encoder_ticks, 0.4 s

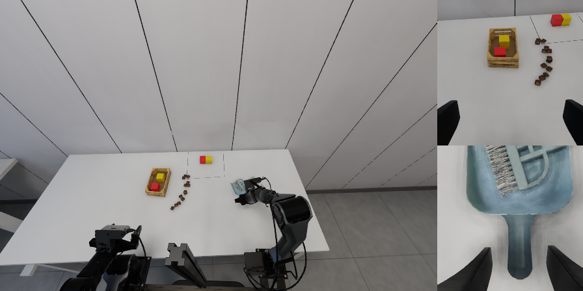R joints 14 98 -35 -6 13 9, 299 -241 44, 33 5 -94, 17 -99 0, 52. L joints 0 -1 -29 -3 67 5, 102 292 254, 84 -7 -54, -9 -100 -2, 100. Camera -119 -59 967, 67 -3 -74, -4 -100 0
2208,3165,1647,1976,2198,2153,52,2050,2038,1715,2012,2807,2100,100

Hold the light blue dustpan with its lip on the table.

2207,3199,1656,1956,2164,2176,52,2050,2038,1715,2012,2807,2100,100
